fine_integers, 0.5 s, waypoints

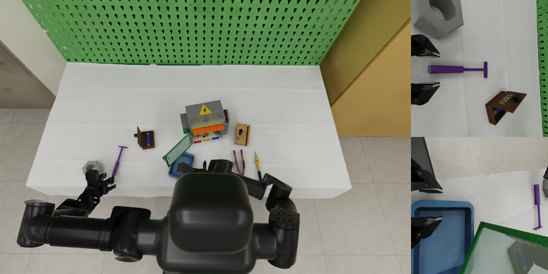R 314 134 38, 15 62 -77, 97 -23 0, 35. L 301 523 62, 76 -8 -64, -11 -99 0, 39. Camera -21 12 1269, 43 0 -90, 3 -100 1
31353,13428,3768,-20540,-16162,-7416,3496,30098,52296,6246,28017,-1593,13129,3922

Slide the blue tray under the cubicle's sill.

31572,14842,1978,-20525,-16124,-7399,0,30702,52236,5600,28028,-1588,13133,3978
